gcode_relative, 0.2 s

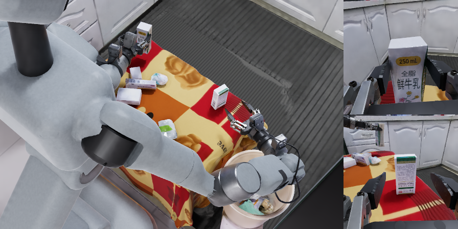R 507 -244 625, 36 93 -12, 93 -36 -1, 72. L 528 211 676, 93 27 -25, 28 -96 0, 52. Camera -207 -530 1810, 39 32 -86, 63 -78 0

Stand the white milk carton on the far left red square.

T1 G91 G1 X0.0 Y0.0 Z0.0 A0.0 B0.0 C0.0 S72.0
T2 G91 G1 X-4.1 Y18.3 Z-11.5 A1.6 B-6.1 C1.0 S47.8
